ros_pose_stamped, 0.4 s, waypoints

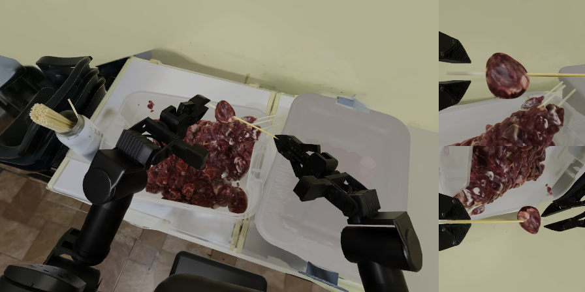R 492 -49 275, 61 71 -34, 62 -17 77, 4. L 529 189 295, 88 -26 -40, -38 13 -92, 24. Camera 155 26 862, 41 13 -90, 29 -96 0
right_pose: {position: {x: 0.4919, y: -0.0494, z: 0.2753}, orientation: {x: 0.505, y: 0.645, z: 0.573, w: 0.027}}
right_gripper: {position: 0.0038}
left_pose: {position: {x: 0.5291, y: 0.1888, z: 0.2955}, orientation: {x: -0.497, y: 0.674, z: -0.437, w: 0.329}}
left_gripper: {position: 0.0240}

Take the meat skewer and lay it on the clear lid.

right_pose: {position: {x: 0.4658, y: -0.0937, z: 0.2753}, orientation: {x: 0.531, y: 0.640, z: 0.556, w: 0.000}}
right_gripper: {position: 0.0000}
left_pose: {position: {x: 0.4894, y: 0.2249, z: 0.3062}, orientation: {x: -0.557, y: 0.552, z: -0.494, w: 0.375}}
left_gripper: {position: 0.0255}
